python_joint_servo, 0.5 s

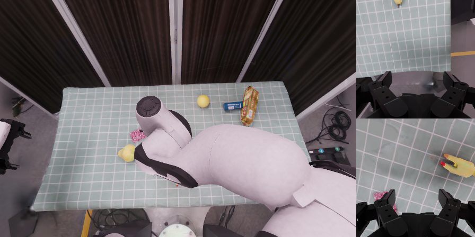R joints 11 21 28 -125 -17 144 72, 438 109 102, 3 1 -100, -91 -41 -3, 72. L joints 12 -31 24 -144 13 115 74, 310 498 308, 1 1 -100, -100 2 -1, 85. Camera 193 8 889, 41 3 -91, 7 -100 0
right.servo_j([0.195, 0.361, 0.491, -2.180, -0.299, 2.508, 1.258])
right.gripper.move(0.072)
left.servo_j([0.212, -0.533, 0.414, -2.506, 0.230, 2.012, 1.284])
left.gripper.move(0.085)

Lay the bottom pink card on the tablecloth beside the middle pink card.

right.servo_j([0.385, 0.725, 0.440, -1.666, -0.388, 2.297, 1.236])
